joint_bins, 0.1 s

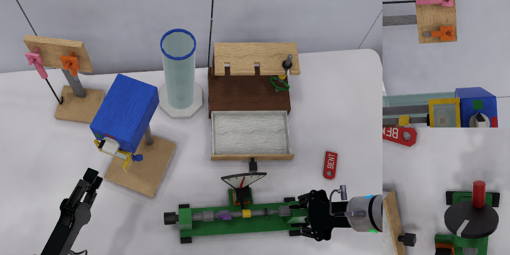R joints 6 77 71 107 77 -64 -66, 270 -187 116, 19 49 -85, -98 4 -20, 27. L joints -5 -74 -8 -98 108 67 -57, 333 178 256, 89 -46 0, 0 0 100, 29. Camera 133 33 914, 39 -4 -92, -9 -100 0

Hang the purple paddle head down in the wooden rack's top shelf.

132 134 123 130 119 128 137 133 128 128 128 128 128 128 128 140
